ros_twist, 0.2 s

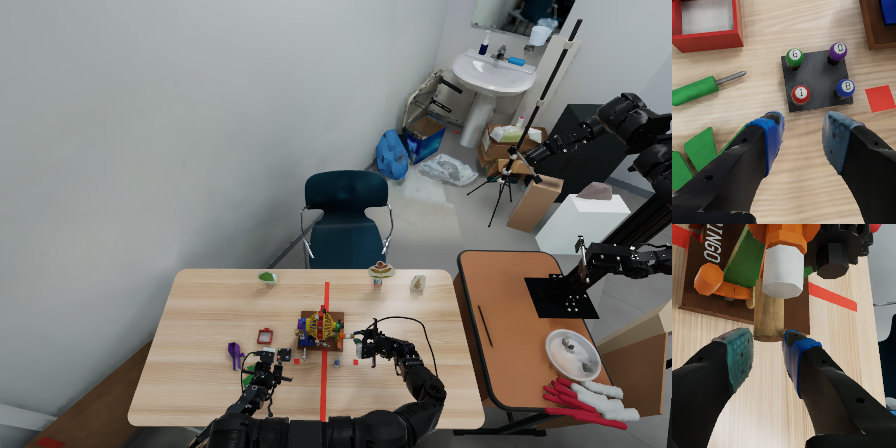R 350 -128 97, 45 74 -49, 76 -4 64, 15. L 278 158 50, 69 -12 -71, -18 -98 0, 23. Camera -68 -62 1273, 62 0 -78, -1 -100 -1

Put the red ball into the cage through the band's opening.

right_twist: {linear: {x: 0.000, y: 0.000, z: 0.000}, angular: {x: 0.00, y: 0.00, z: 0.00}}
right_gripper: {position: 0.000}
left_twist: {linear: {x: 0.001, y: 0.000, z: 0.003}, angular: {x: 0.00, y: 0.00, z: 0.00}}
left_gripper: {position: 0.022}
